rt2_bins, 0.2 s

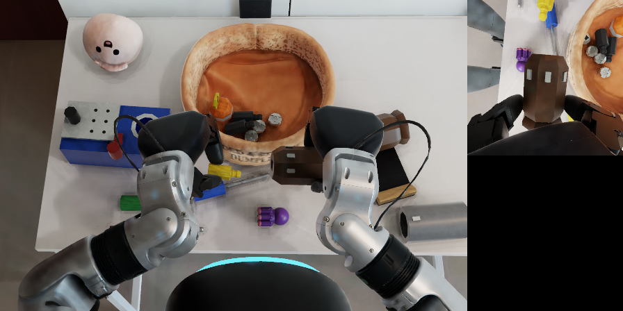R 325 -74 88, -6 26 -96, 99 13 -2, 47, tips -17 55 129, -18 112 126, -50 44 58. L 311 62 93, -10 -40 -91, 99 -8 -8, 16, tips 7 72 122, 9 95 128, 46 41 54. Camera 1 3 849, 40 4 -92, 3 -100 -3

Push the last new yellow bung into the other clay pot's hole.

0 127 133 127 128 126 128 255 128 128 128 128 128 128 128 128 128 129 124 128 129 130 127 255 128 128 128 128 128 128 128 128 128
